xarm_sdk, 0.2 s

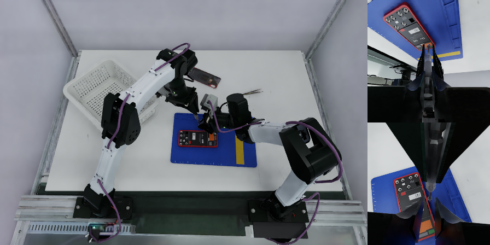R 320 -38 67, 34 83 -45, 92 -39 -2, 23. L 336 -9 133, -14 -23 -96, 91 -42 -3, 14. Camera -157 15 946, 48 1 -88, 2 -100 -1
right.set_servo_cartesian([319.9, -38.3, 67.4, -177.4, -63.5, 64.6])
right.set_gripper_position(216)
left.set_servo_cartesian([335.6, -9.1, 132.9, -178.4, 15.3, 65.3])
left.set_gripper_position(129)

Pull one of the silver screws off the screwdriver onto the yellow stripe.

right.set_servo_cartesian([320.3, -33.0, 65.3, -176.8, -63.3, 64.9])
right.set_gripper_position(218)
left.set_servo_cartesian([335.7, -9.1, 132.9, -178.3, 15.3, 65.3])
left.set_gripper_position(0)
